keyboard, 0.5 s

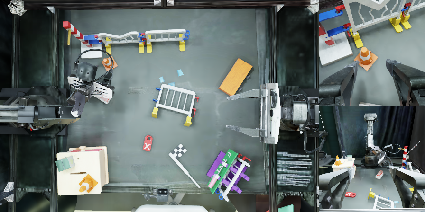R 170 548 -7, -100 -3 2, 2 2 100, 63. L -221 759 144, 24 63 74, 95 0 -30, 43. Camera 853, -3 100 2, 100 3 0

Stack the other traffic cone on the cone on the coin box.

L> a6 f4 w6 q1
